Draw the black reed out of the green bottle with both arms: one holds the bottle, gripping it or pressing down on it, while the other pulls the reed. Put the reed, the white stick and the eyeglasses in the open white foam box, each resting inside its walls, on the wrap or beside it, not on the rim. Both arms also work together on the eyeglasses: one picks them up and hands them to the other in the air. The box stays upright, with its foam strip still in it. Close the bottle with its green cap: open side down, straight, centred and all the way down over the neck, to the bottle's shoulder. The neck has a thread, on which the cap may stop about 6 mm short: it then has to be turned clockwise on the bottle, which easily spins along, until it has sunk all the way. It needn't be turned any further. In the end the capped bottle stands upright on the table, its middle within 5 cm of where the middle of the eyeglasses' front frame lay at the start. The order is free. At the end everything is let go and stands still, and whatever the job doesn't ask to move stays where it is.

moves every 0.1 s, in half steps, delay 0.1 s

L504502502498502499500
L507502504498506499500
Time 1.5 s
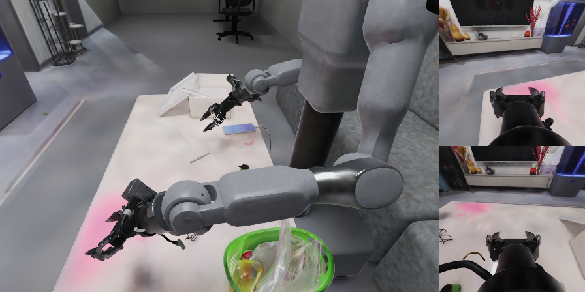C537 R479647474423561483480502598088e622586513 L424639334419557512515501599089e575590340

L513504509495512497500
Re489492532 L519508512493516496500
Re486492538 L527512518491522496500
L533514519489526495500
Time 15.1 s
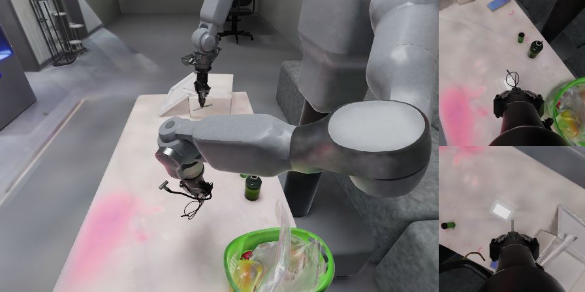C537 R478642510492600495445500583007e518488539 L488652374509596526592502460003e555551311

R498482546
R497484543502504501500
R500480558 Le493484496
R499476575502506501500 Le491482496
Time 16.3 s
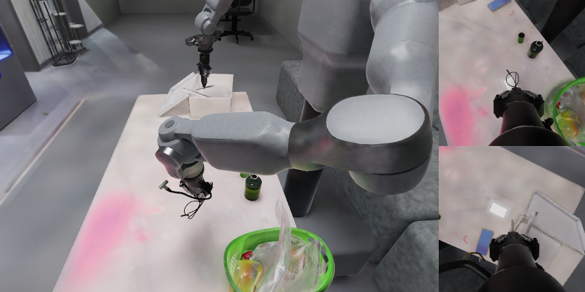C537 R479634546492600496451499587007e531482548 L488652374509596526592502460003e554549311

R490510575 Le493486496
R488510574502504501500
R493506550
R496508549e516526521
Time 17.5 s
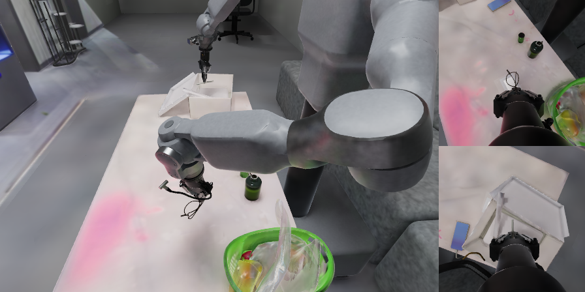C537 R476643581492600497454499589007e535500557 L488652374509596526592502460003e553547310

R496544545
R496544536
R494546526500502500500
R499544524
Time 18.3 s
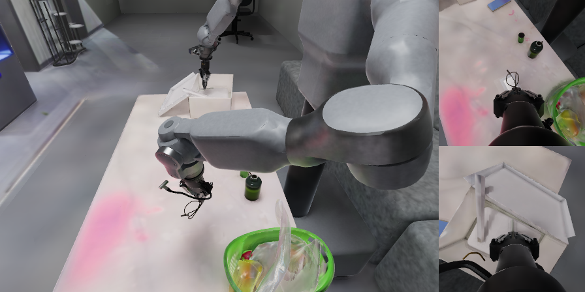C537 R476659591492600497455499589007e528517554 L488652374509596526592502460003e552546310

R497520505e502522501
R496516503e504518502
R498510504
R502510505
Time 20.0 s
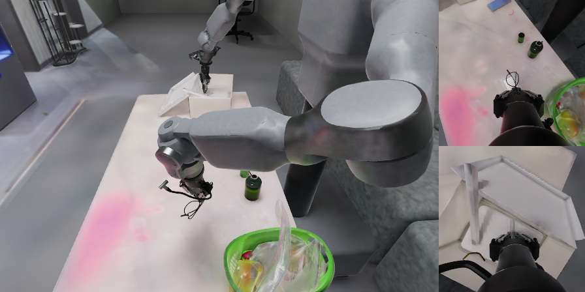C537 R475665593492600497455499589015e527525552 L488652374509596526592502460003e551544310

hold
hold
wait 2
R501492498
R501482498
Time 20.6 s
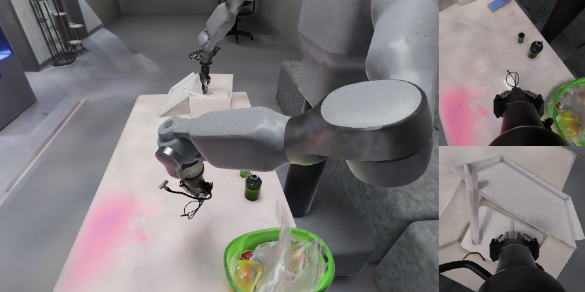C537 R475665592492600497455499589022e527524553 L488652374509596526592502460003e551544310

R502462496
R505450494
R501442480499498502500
R502438468
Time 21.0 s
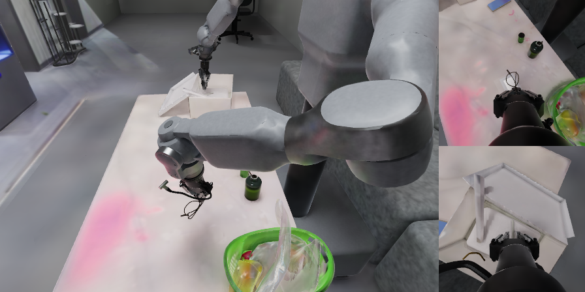C537 R475657591491600497455498589022e530516555 L488652374509596526592502460003e551544310

R502458472
R500464464495496502500e537468520
R505456458496492503500e549464527
R498454454496494505500
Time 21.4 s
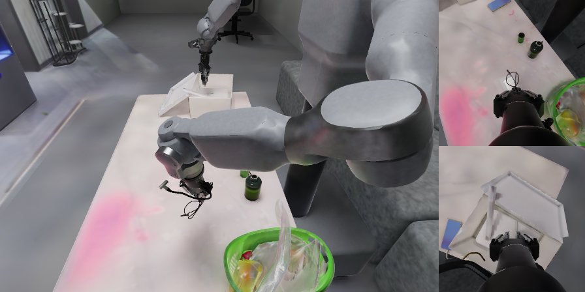C537 R476647586491600496453499588022e536506559 L488652374509596526592502460003e551544310

R496462440494492504500
R501468438494490504500
R502470436494490504500
R501474434493490505500
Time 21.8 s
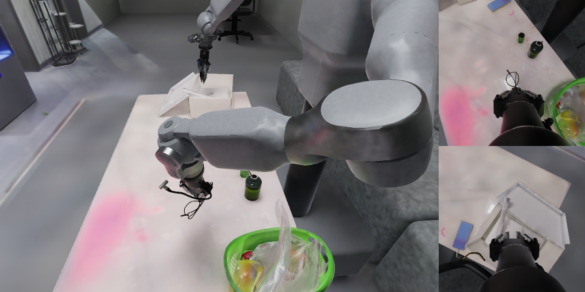C537 R475639574488599492447500585022e544500562 L488652374509596526592502460003e551544310

R500476431493488505500
R502478428493488505500
R501486453495492502500
R502488454495492502500
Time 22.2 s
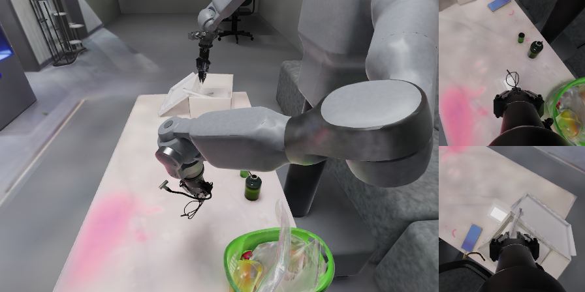C537 R474634561485598486441502581022e549497564 L488652374509596526592502460003e551544310

R500482442496490505500
R500478427493488505500
R502488454496492503500
R501490456496492503508 L498498504
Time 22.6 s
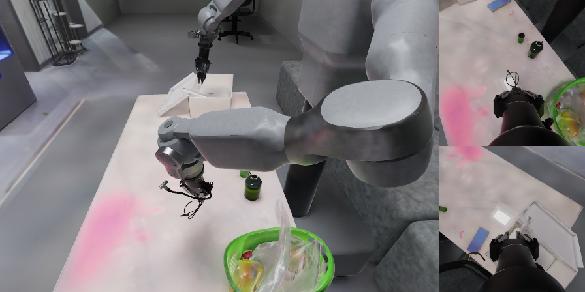C537 R474631550483597482436503576022e552496565 L488652374509596526592502460003e551544310

R501486443494490504508 L498498508
R500482427493488505506 L496496512501500503500
R501488453496492503500 L499498511
R501490452496492503507 L498496517501500503500
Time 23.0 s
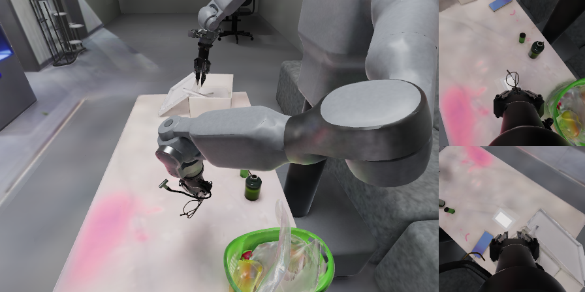C537 R473628539482596477431504572030e553495565 L487651375508596526592503461003e551544310

R498488441496490505506 L494494522502498505500
R499484426493488505500e488486492 L493492528
R499490453496492503500e487486491 L497496519
R502494454496492503506 L492494525502500505500
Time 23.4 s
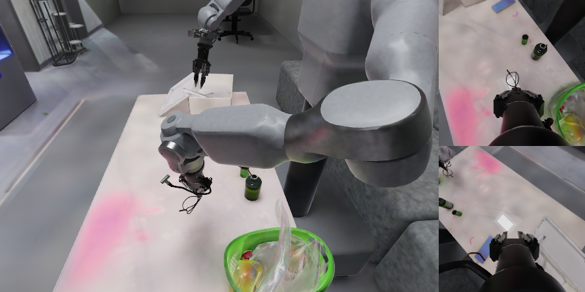C537 R473625528481594473426504567036e552494564 L486650378505596527592505462003e551544310

R500494440496492505507 L489490535503498508500
R499492424494488504505 L490488542503500508500
R500494451495492502500 L495492529
R501496453496492503506 L492490534502500505500
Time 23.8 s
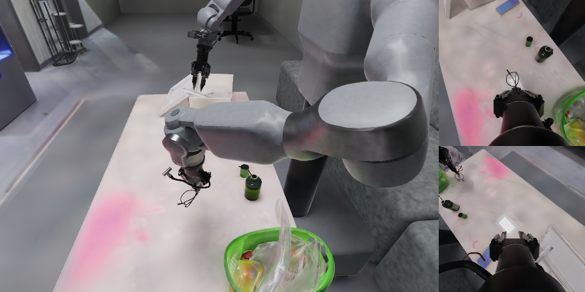C537 R472624516480593469422504562042e549493563 L484649383501596528593510463003e551545311

R501496438496490505506 L486488542503496508500
R500492422493488505500 L486486556505498509500
R501496452496494503500 L493492537504500506500
R501496452497494501506 L493490537504500506500
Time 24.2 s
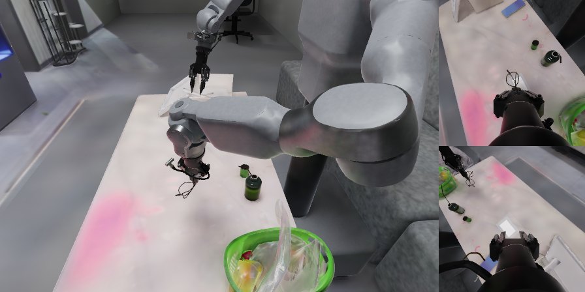C537 R472623505479591464418504558047e546492561 L481647390495596529593515466003e549546312

R500494437495490502506 L489488541503498508500
R499492424493488505505 L485484553504498511500
R501498456496492503500e488508496 L493490537502500505500
R505498453496492503507 L495490538502500505500
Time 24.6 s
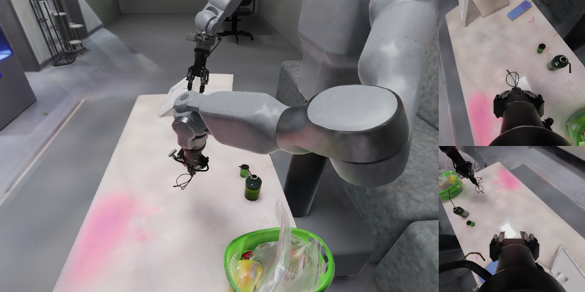C537 R471622494479589461415503553053e542492559 L478645396489595530593520469003e548548313

R499496439496492505506 L488488543503498508500
R502492423494488504500 L487484554504498511500
R501494453496492503500 L492490534504500506500
R501496456496492503506 L495490538504500506500
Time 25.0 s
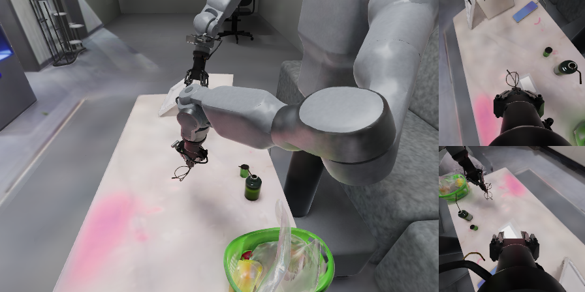C537 R471621481479588456412503547059e536492556 L476643404483594531592526471003e546549315

R499496439494490504506 L488488543503498508500
R499492424493488505505e472514484 L488486556505500509500
R502496454496494503500e487514496 L491490536502500505500
R502500454497494501500 L494490535502498505500
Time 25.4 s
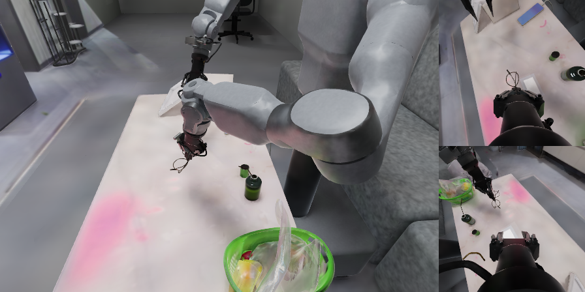C537 R470619471480585452409502542065e532493554 L473641410478592532591531473003e545551317

R499500439496492503500 L487486545502498510500
R498496428495488506500 L488484556504498511500
R499502435496490505500 L490486553505498509500
R499506444496492503500e471520481 L491488545503498508500
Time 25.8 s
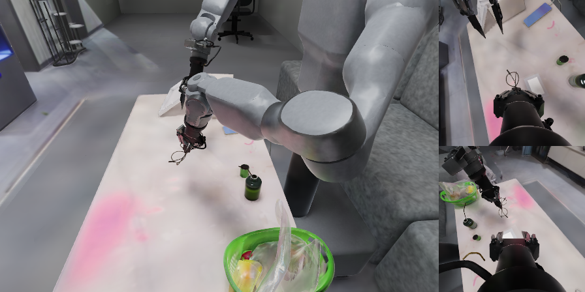C537 R470619458481583448407501536066e526495549 L470639419471590532590537476003e542554321

R498504454496494503500e479520488 L492488539504500506500e497524519
R498504472 L497492530e502524514
R498504477499496502500 L497494523503500504500
R495504478 L494494522
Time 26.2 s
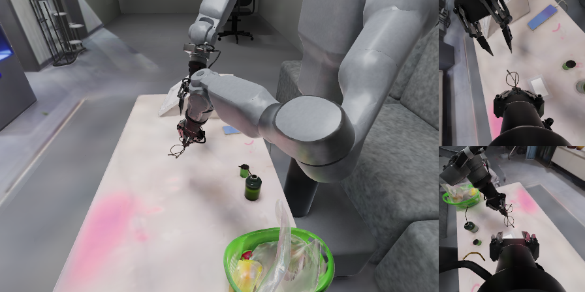C537 R470620449482582446405500532066e521497546 L468637425468589533588541477003e541558324

R496506480499498502500 L496494522501500503500
R497504483 L497494519501498503500
R498504486497498501500 L497496514501498503500
R497502492 L500496513
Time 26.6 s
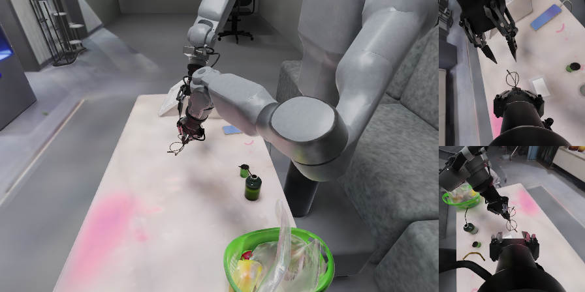C537 R470621445482581445405499531066e518498543 L467636427465588533588543479003e540559326

R497506496 L500496513501502503500e507518508
R497508492 L497494514e509520509
R497508487 L502494519504500502500
R499504493 L500496513
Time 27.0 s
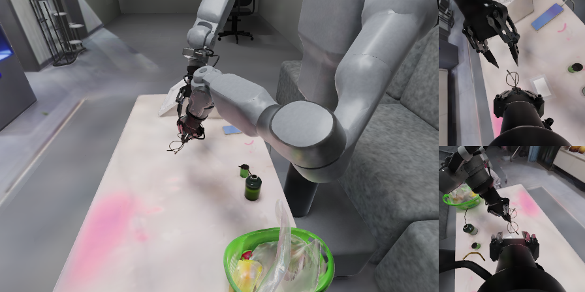C537 R469622443482581444405500530066e517499542 L466636429464587533587544479003e541561327

L503498508
L502496505
L502496505
L502496505
L500498504
L500498504
hold
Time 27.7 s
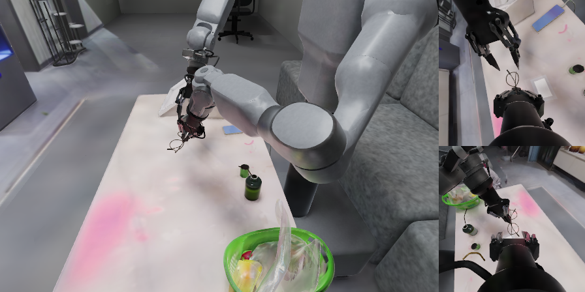C537 R469622443482581444405499530066e516499542 L466635430463587534587545479003e541562327

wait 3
R496504498
R495508496
R493516488
R491522482
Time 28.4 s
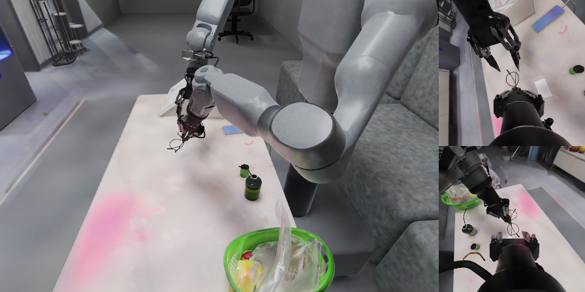C537 R469624442482581444405499530066e515500541 L466635430463587534587545479003e541562328

R491528482
R492526485
R494522486
R495512491
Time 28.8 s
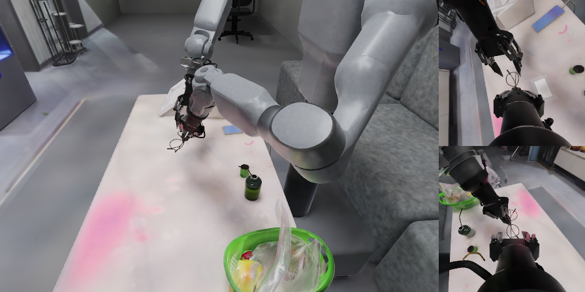C537 R467628439482581444405499530066e512503537 L466635430463587534587545479003e541562328

R496510494
R495512491
R496512489
R495512491
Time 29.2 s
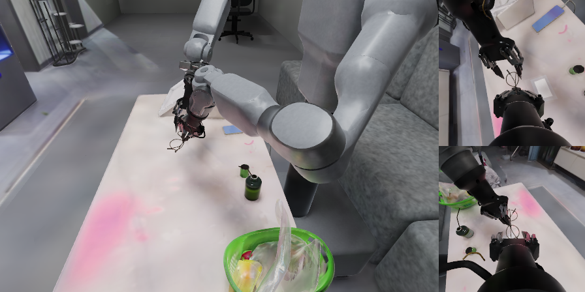C537 R467631437482581444405499530066e510505535 L466635430463587534587545479003e541562328

R496508494
R498508495
R499508493
R498506495500498500495
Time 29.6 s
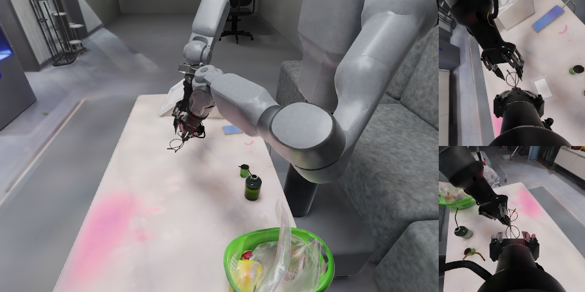C537 R466633436482581444405499530066e509506534 L466635430463587534587545479003e541562328

R499502497500498500495
R498500499500500500490e504508506
R500500500500500500490e504508506
R501500503500500500490
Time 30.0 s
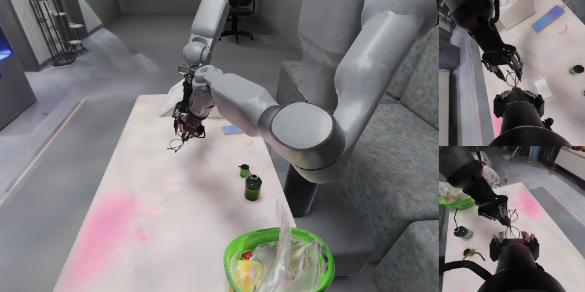C537 R466633435482581444405499530057e509507533 L466635430463587534587545479003e541562328

R502502501502500501490
R500500500502500501490
R500500500500500500490
R500500500500500500495
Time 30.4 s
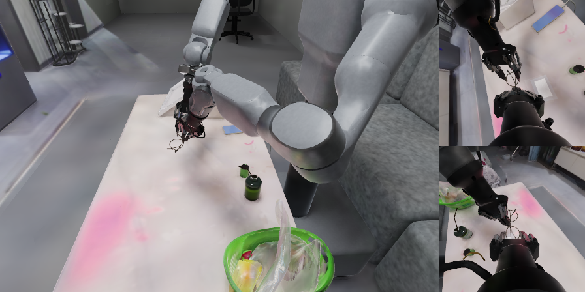C537 R466633435482581444405499530049e509507533 L466635430463587534587545479003e541562328

R500500500500500500495
R500500500500500500495
R500500500500500500505
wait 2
L500500500500500500529
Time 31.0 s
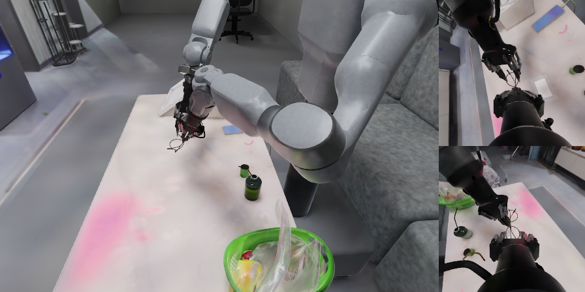C537 R466633435482581444405499530049e509508534 L466635430463587534587545479003e541562328

L500500500500500500529
L500500500500500500521
L500500500500500500506
hold
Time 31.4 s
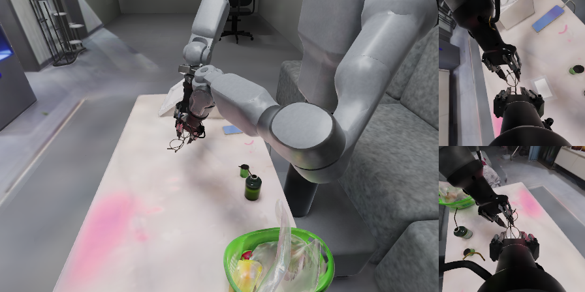C537 R466633435482581444405499530049e509508534 L466635430463587534587545479031e541562328

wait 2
L504492495
L508482493
L512470484500500500505
L515460478500498500505
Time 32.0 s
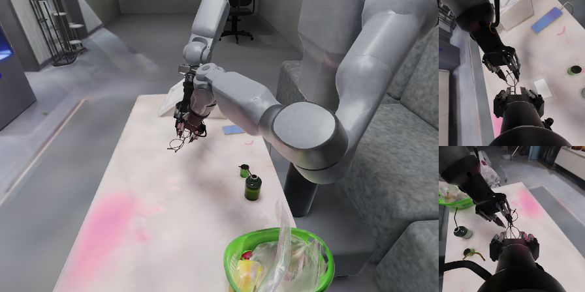C537 R466633435482581444405499530049e509508534 L468633430464587534587545479032e542561326

L524454469503496499510e533494469
L530450466507494499508e546498465
R503494508 L537454460510490498511
R504490515 L541456458508490497508
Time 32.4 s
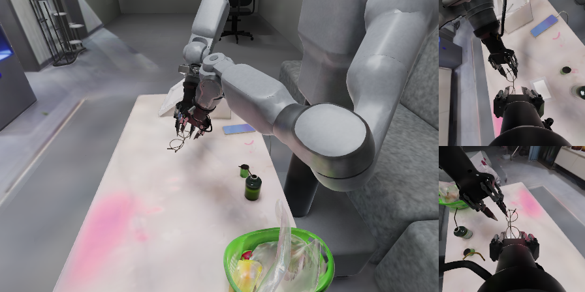C537 R466633435482581444405499530049e509507534 L473624423463586536588544484043e548559320

R504492511 L526472470505494498505
R508488524 L527478469507492499508
R512478539501504498500 L538478459513488497507
R511476559501510498500 L542478451513486495511e584490461
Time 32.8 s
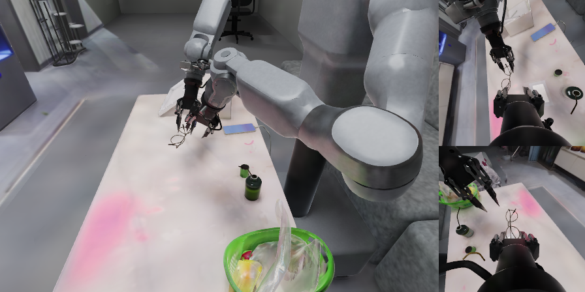C537 R467630440481581444405499530049e512506538 L480617417463584539590543492053e558556313

R514478563500512500500 L540480455511486496508e578488467
R511488550500508500500e544500546 L529486468508490497505
R512490548500510500500e547506545 L526486470508492497508
R509486558500516500500 L527484469508492497507
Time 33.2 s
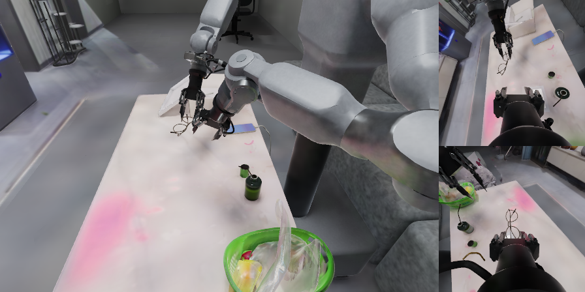C537 R468627452477581446407499537049e522503548 L487614409462582542591541503063e572553306

R511488568501518498500 L529486463508490497505
R511492568501518498500 L530486466508490497508
R509498569500520500500 L530486466508490497507
R508500571500520500500e571518546 L530486466508490497505
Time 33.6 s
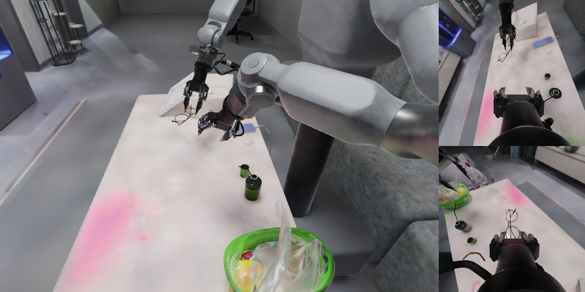C537 R470625466470581450413499550049e534504557 L493610402460580545591538513072e583546301

R507500544501512498500e549516531 L520492477504494497500
R506498543498514499500 L520492477504494497507
R506498556498518499500 L525488472508492497507
R509504573501524498500 L527488462505492498505
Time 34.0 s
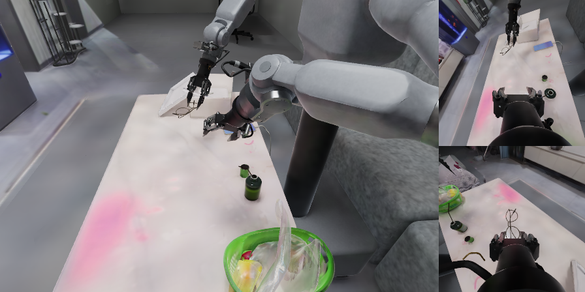C537 R471624478465581453420500560049e545507564 L497608398459578547591536520078e590536298

R504500542500514500500 L519494476503494499500
R506500543500514500500 L520492477504494497507
R504498560500518500500 L527488473508492497507
R507502572500522500500 L529488463506490496505
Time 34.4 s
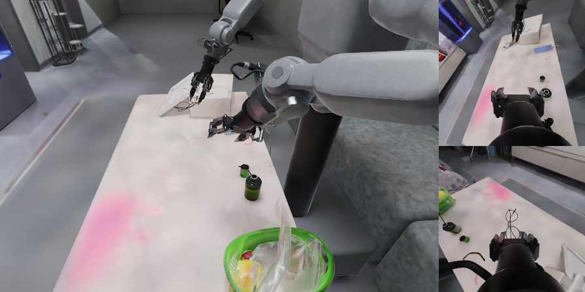C537 R472625490459581459428500570049e556509568 L501605392458576549590533526084e596522296

R506500543500514500500 L523496476504494497500
R506500543501514498500 L524500478504496497500
R505498558500518500500 L528500478506492496500
R502500572500522500500 L530502470506490496500
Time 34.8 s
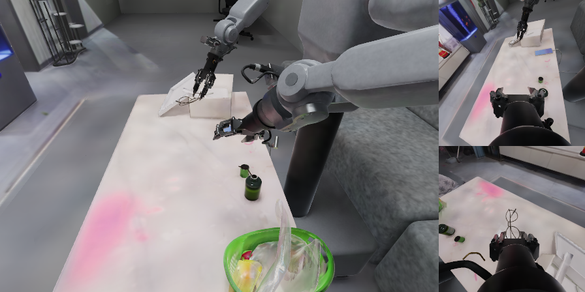C537 R473625501455582464438500578049e567512571 L506603388456574550589531533087e599506296

R501500547500514500500 L525504481504496495500
R499496547500514500500 L521510484503496495500
R501498561500520500500 L522510486506492496500
R502500572500522500500 L529514483506490496500
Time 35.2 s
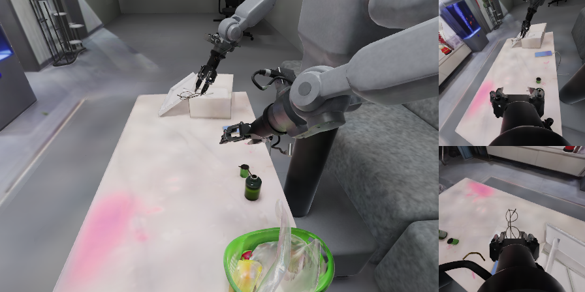C537 R474625511452582469446500584049e577515572 L510603385455573552589528537087e601496298

R501500547500514500500e524498501 L524512487504494497500
R501498547500514500500e520492501 L521518493504496497500
R505502558500518500500 L521526497506494496500
R508504575501524498500 L527532495506492496500
